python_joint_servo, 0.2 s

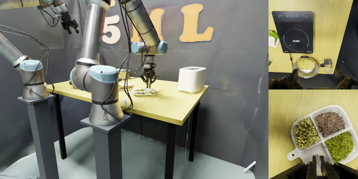R joints 80 -76 119 -134 -90 -24, 504 -256 44, 0 0 -100, -25 97 0, 12. L joints 73 -126 111 -104 -83 -16, 381 361 424, 49 -2 -87, -1 100 -3, 88. Camera -479 -763 311, 81 52 -25, 54 -84 0
right.servo_j([1.399, -1.321, 2.082, -2.332, -1.571, -0.413])
right.gripper.move(0.012)
left.servo_j([1.269, -2.192, 1.940, -1.815, -1.445, -0.283])
left.gripper.move(0.088)

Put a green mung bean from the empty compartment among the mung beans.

right.servo_j([1.405, -1.309, 2.073, -2.335, -1.571, -0.405])
